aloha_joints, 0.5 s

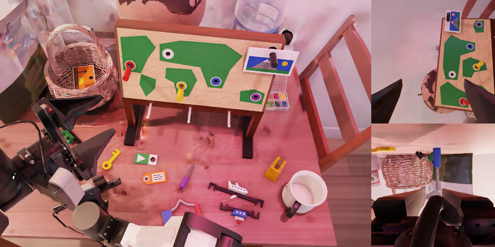R joints 70 147 96 40 42 9, 320 254 68, 87 46 -16, -46 89 3, 28. L joints -22 51 60 -11 22 81, 276 125 411, 72 -70 -5, -16 -9 -98, 80. Camera 0 4 849, 52 -3 -85, -1 -100 3
[-0.383, 0.894, 1.045, -0.186, 0.387, 1.417, 0.92, 1.225, 2.570, 1.671, 0.693, 0.737, 0.159, 0.32]

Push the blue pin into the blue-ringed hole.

[-0.383, 0.894, 1.045, -0.187, 0.387, 1.417, 0.92, 1.222, 2.640, 1.745, 0.675, 0.728, 0.135, 0.34]
